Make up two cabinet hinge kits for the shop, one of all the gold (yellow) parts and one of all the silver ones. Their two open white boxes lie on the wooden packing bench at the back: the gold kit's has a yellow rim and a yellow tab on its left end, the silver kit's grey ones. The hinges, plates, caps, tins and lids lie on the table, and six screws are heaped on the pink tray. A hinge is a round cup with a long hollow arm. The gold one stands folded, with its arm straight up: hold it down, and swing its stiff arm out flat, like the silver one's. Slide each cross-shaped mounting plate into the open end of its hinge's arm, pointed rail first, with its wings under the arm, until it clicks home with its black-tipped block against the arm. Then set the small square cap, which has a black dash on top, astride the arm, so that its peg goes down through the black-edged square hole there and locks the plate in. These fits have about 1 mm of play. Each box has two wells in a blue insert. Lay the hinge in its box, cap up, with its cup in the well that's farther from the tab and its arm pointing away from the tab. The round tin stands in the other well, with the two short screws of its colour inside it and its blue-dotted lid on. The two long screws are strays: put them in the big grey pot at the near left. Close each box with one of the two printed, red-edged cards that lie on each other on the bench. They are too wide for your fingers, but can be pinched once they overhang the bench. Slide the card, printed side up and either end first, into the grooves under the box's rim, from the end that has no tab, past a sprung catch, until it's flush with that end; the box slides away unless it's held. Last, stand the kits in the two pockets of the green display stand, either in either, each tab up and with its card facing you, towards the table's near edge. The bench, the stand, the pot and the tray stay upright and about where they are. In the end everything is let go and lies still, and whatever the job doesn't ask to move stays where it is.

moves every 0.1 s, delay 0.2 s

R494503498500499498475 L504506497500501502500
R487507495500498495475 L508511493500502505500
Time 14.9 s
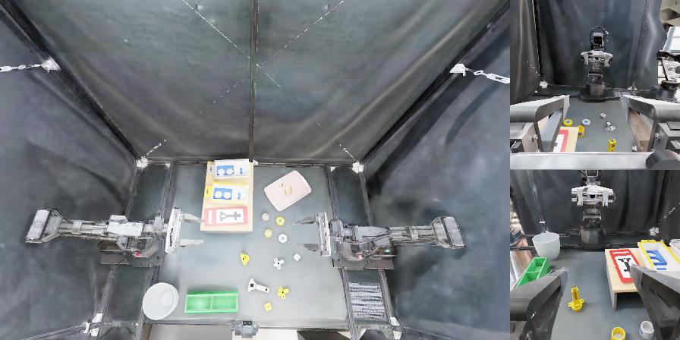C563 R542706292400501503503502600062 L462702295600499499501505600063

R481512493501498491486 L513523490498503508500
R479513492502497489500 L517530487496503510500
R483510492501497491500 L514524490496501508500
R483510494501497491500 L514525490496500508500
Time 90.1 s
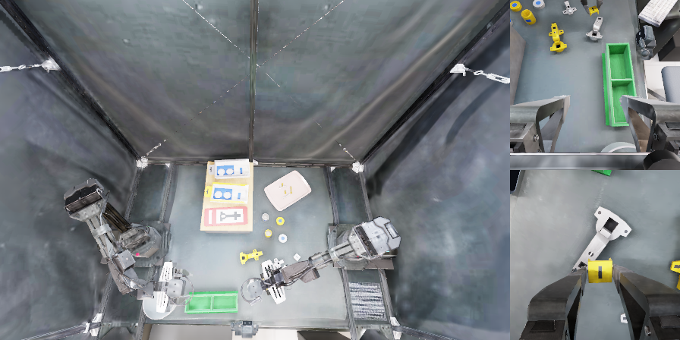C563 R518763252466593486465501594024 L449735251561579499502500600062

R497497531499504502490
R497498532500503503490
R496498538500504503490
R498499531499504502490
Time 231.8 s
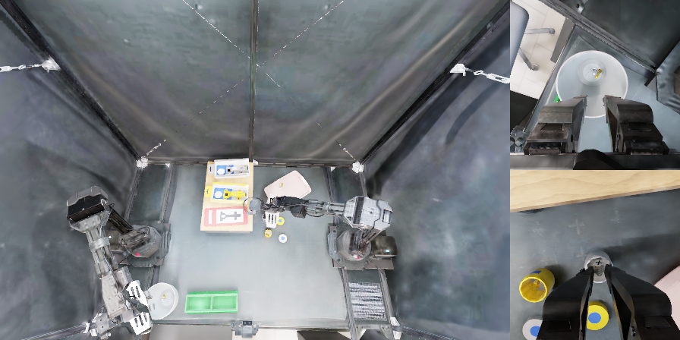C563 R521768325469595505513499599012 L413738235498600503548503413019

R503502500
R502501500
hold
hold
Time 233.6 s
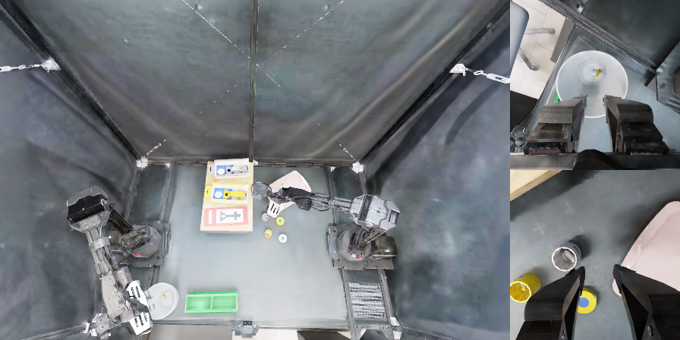C563 R527763335473596508547506588027 L413738235498600503548503413019

R504498520495520498500
R505499520496520498500
R505499520496521498500
R505498520496521499500
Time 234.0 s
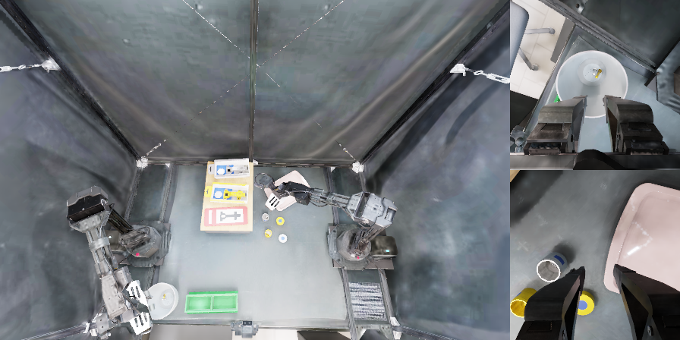C563 R530764340479597508568509572027 L413738235498600503548503413019

R505498520496521498500
R505498521496521498500
R505499521497520498500
R506499521497521498500
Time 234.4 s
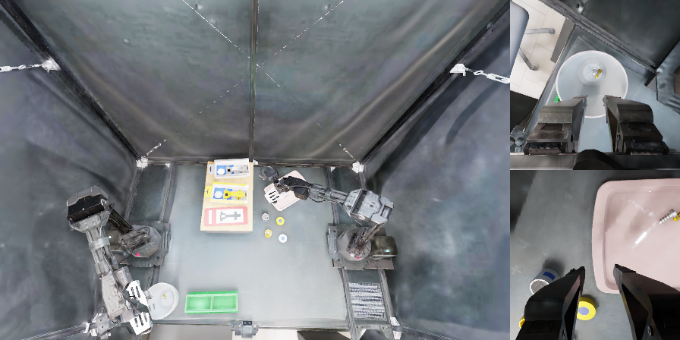C563 R532765345484599507585510551027 L413738235498600503548503413019

R506499520497521498500
R506500520497521497500
R505500520497520497500
R506500520498520497500
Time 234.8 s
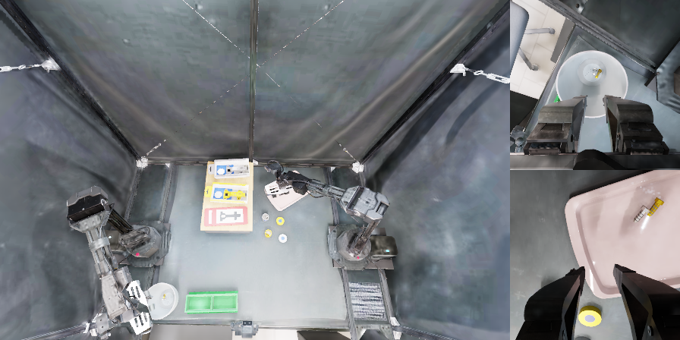C563 R535766351490599505596509527027 L413738235498600503548503413019

R507499521498521497500
R506500521498521497500
R506500520498519497500
R504498516500513499500
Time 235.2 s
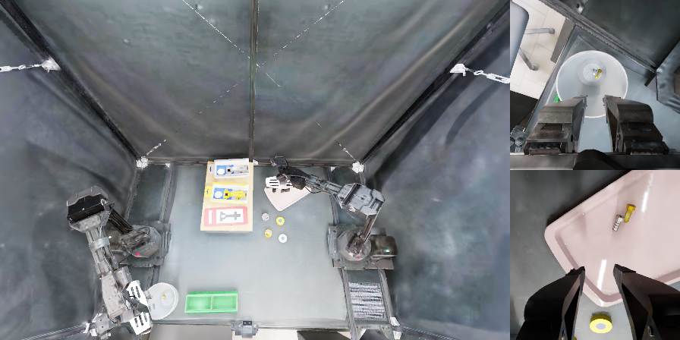C563 R537767356495600503600504501027 L413738235498600503548503413019

R503498514500511499500
R502499512500511499500
R503499513500511498500
R503498513500510498500
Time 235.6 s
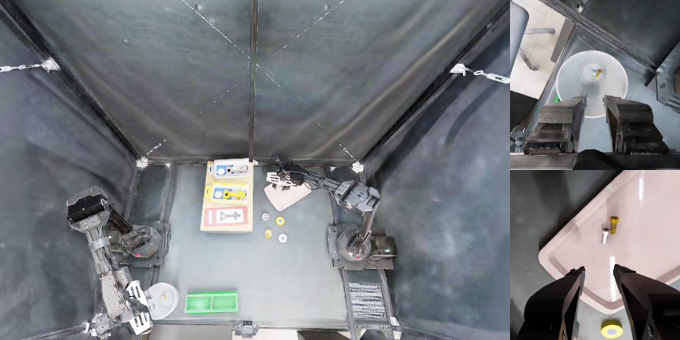C563 R539768360499600501599501484027 L413738235498600503548503413019

R502499512500510498500
R502500511500511498500
R502499509500507499500
R500497508501503500500
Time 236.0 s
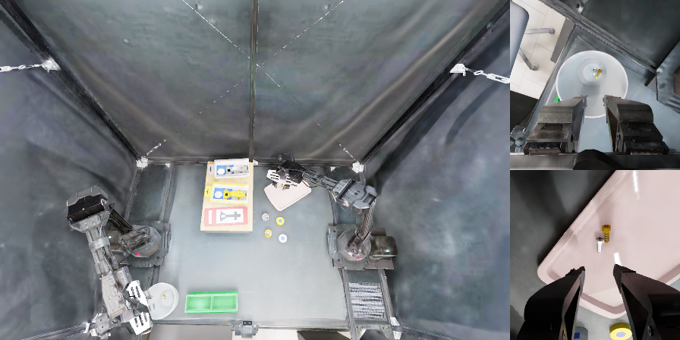C563 R540770362502600499596498472027 L413738235498600503548503413019

R499496507
R499496506
R499495505
R499495505
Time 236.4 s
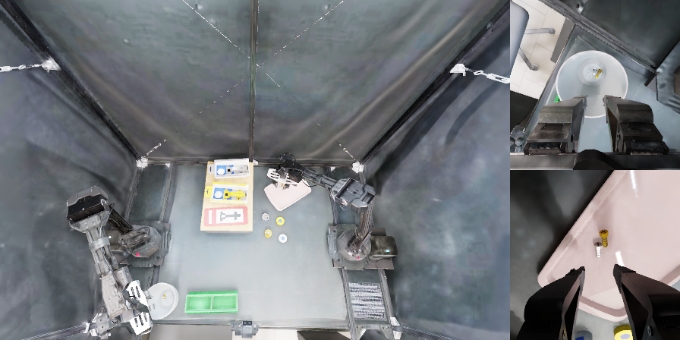C563 R540770363503600498595497469027 L413738235498600503548503413019

R500496504
R501497503
R500498502
R499498501
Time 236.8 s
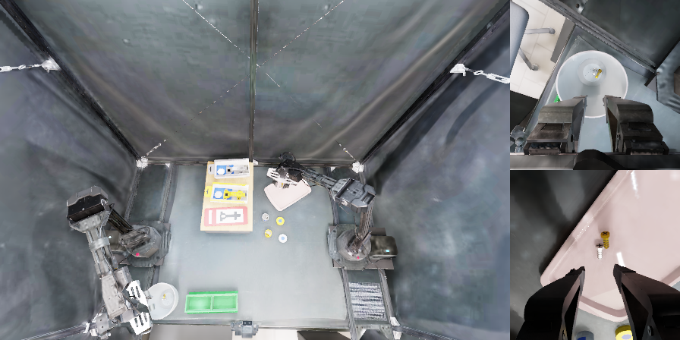C563 R540770364503600499595497468027 L413738235498600503548503413019

hold
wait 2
R501504500500496500494
R502509501501492499494
R501513501501494500500
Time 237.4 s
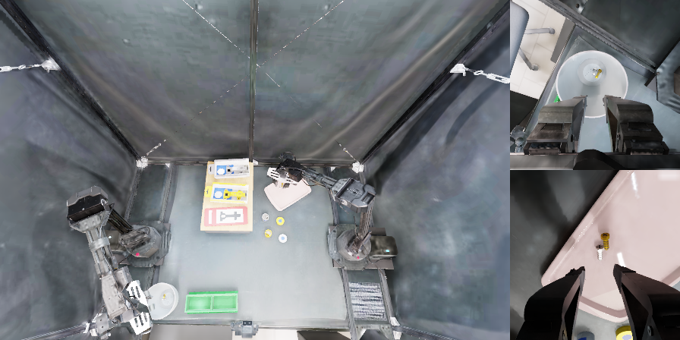C563 R540770364502600500595498468026 L413738235498600503548503413019

R502519498499497499500
R503521497
R504520496
R504515496
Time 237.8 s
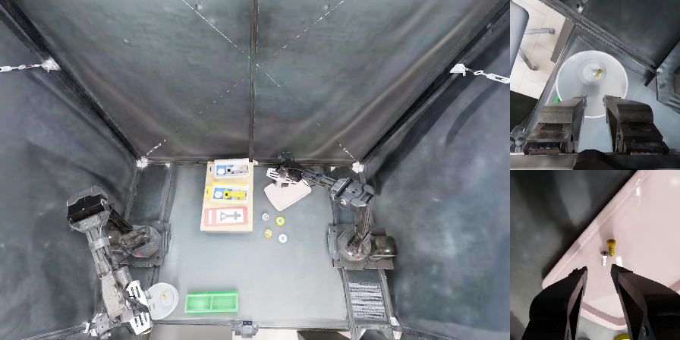C563 R539772365501600502596499473022 L413738235498600503548503413019

R504511496
R504508496
R504507496
R504507496499499499478
